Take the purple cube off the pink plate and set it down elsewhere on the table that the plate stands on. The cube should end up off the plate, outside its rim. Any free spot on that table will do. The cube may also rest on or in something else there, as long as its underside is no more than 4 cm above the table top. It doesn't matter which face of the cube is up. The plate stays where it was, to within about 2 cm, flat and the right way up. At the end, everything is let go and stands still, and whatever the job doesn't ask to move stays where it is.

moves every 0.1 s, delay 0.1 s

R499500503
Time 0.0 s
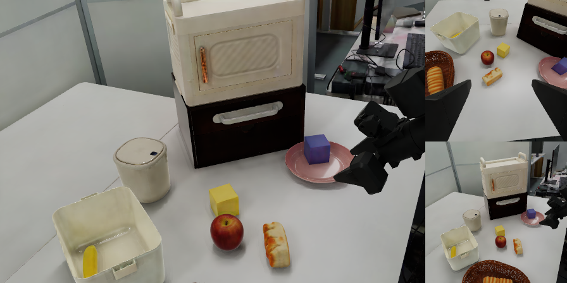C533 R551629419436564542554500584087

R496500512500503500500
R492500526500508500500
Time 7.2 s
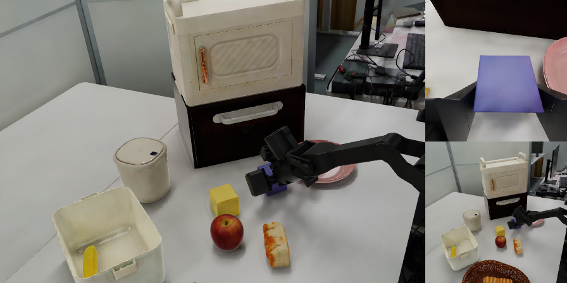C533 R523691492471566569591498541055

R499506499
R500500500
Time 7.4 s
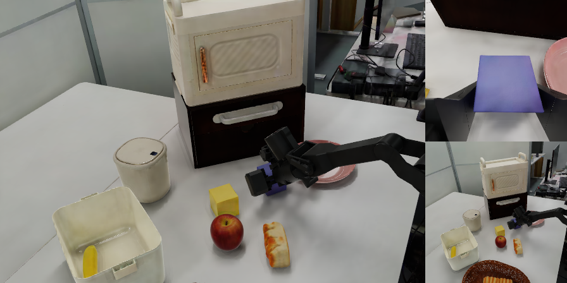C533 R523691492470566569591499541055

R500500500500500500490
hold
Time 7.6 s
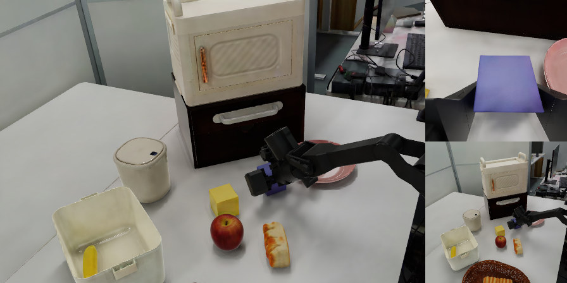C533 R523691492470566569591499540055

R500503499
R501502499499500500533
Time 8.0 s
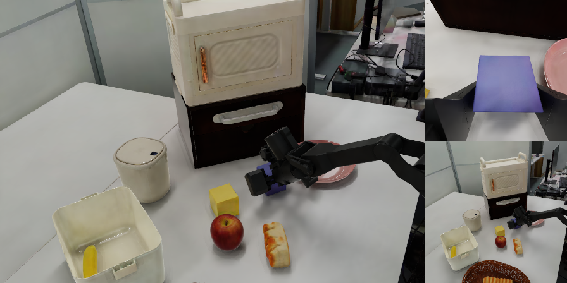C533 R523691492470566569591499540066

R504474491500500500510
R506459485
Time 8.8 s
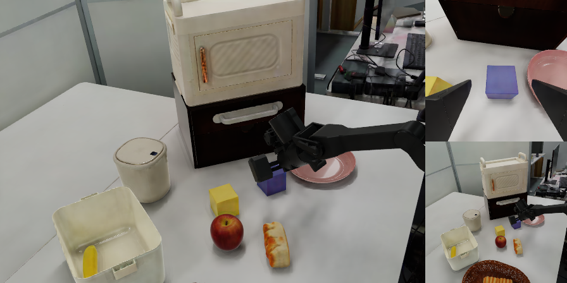C533 R525675486470566569591498541086

hold
hold
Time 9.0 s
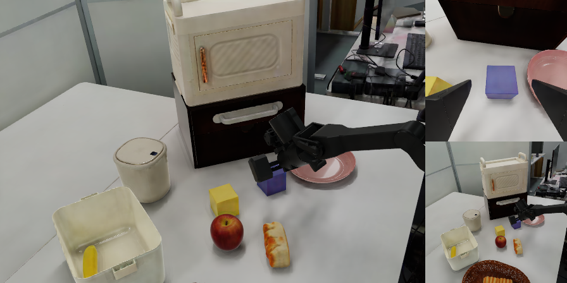C533 R525675486470566569591498541086

hold
hold
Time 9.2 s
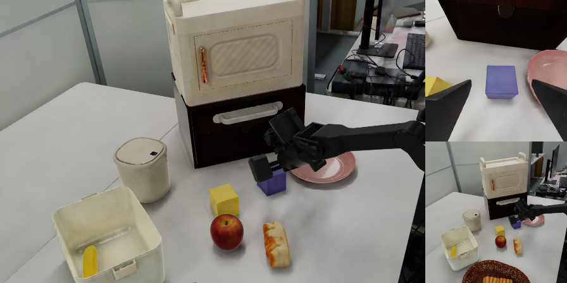C533 R525675486470566569591498541086

hold
hold
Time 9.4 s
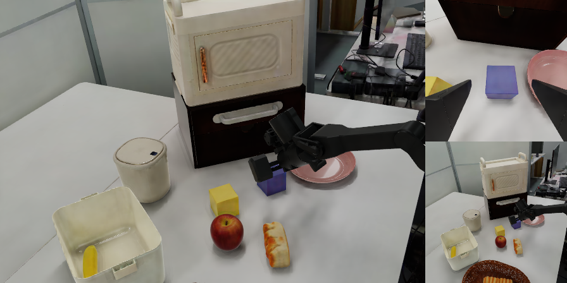C533 R525675486470566569591498541086

hold
hold
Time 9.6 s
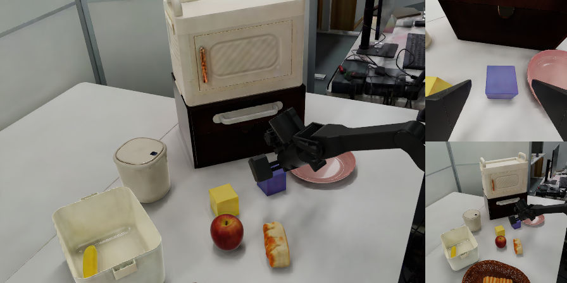C533 R525675486470566569591498541086

hold
hold
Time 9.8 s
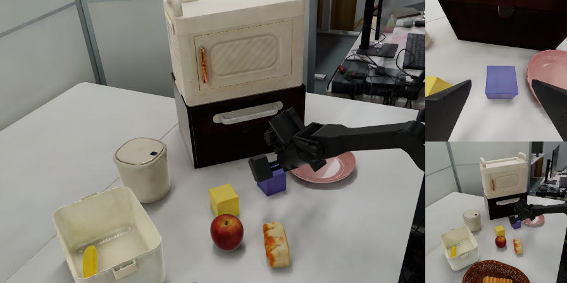C533 R525675486470566569591498541086

hold
hold
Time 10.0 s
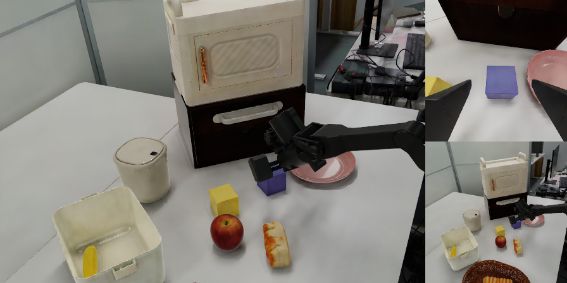C533 R525675486470566569591498541086

done
